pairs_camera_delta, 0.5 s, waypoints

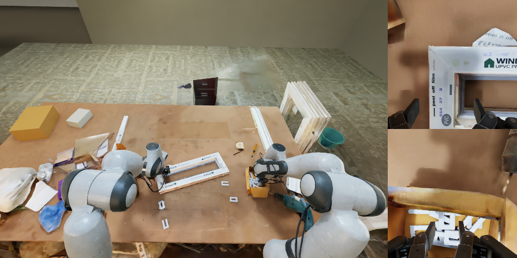R 445 338 1187, -3 69 72, 1 72 -69, 38. L -228 335 1185, -2 69 72, 94 -23 25, 80. Camera 1151, 2 -69 -73

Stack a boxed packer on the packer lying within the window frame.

R: position x=+1 y=+25 z=+31 rotation rx=+0.2 ry=+0.3 rz=-0.2 | L: position x=+0 y=+0 z=+0 rotation rx=+0.1 ry=+0.0 rz=+0.0 grip=+1
